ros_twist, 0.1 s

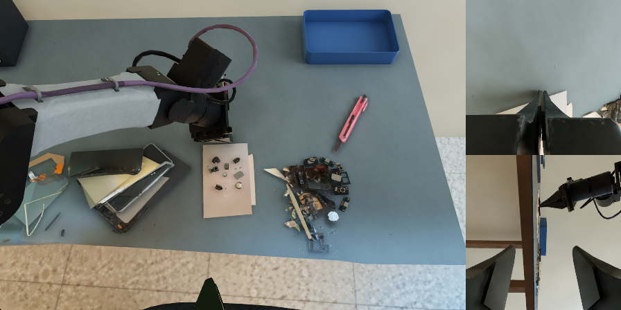R 70 72 15, 93 36 0, -1 2 100, 68. L 364 42 17, 38 -37 -85, -8 -93 37, 0. Camera -17 21 674, 46 2 -89, 0 -100 -2

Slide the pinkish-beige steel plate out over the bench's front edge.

right_twist: {linear: {x: 0.000, y: 0.000, z: 0.000}, angular: {x: 0.00, y: 0.00, z: 0.00}}
right_gripper: {position: 0.068}
left_twist: {linear: {x: -0.063, y: -0.002, z: 0.000}, angular: {x: 0.01, y: 0.01, z: -0.05}}
left_gripper: {position: 0.000}
